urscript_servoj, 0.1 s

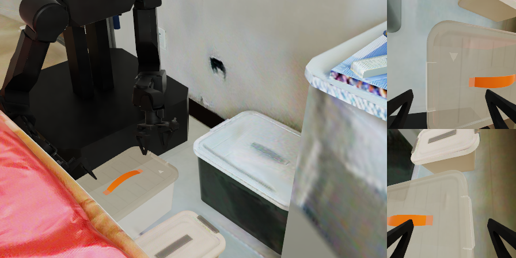R joints 10 25 -15 -95 -50 17 52, 372 -335 232, 68 36 -64, 12 -92 -38, 100. L joints 9 6 -42 98 11 54 -76, 353 -41 230, 35 -27 -90, 15 -93 34, 99. Camera 1434 -793 1263, -61 53 -59, 65 76 0
servoj([0.1806, 0.4298, -0.2612, -1.6639, -0.8747, 0.2889, 0.9060]) # right
rq_move(1) # right
servoj([0.1596, 0.1008, -0.7414, 1.7047, 0.1916, 0.9414, -1.3332]) # left
rq_move(3) # left

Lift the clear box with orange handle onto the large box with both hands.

servoj([0.1759, 0.4272, -0.2507, -1.6382, -0.8656, 0.3052, 0.8880]) # right
rq_move(2) # right
servoj([0.1454, 0.0969, -0.7331, 1.6942, 0.2240, 0.9320, -1.2753]) # left
